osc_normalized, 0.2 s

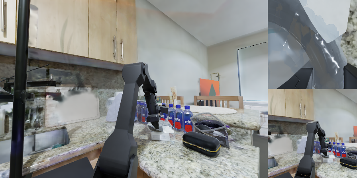R 360 173 71, 12 -19 -97, -82 -57 0, 18. Camera -96 -198 274, 62 78 4, 79 -62 -3

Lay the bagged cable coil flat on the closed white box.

[0.001, 0.001, 0.000, -0.016, -0.003, -0.004, 0.08]
